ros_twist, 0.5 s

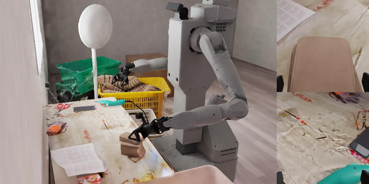R 410 -431 182, 71 57 -42, 64 -77 1, 89. L 531 314 128, 57 -65 -51, -77 -64 -4, 89. Camera 1016 1697 919, -33 -88 -34, -94 35 0

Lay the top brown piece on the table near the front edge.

right_twist: {linear: {x: 0.002, y: -0.005, z: 0.004}, angular: {x: -0.01, y: -0.01, z: 0.00}}
right_gripper: {position: 0.089}
left_twist: {linear: {x: 0.010, y: -0.013, z: -0.016}, angular: {x: 0.00, y: 0.00, z: 0.00}}
left_gripper: {position: 0.089}
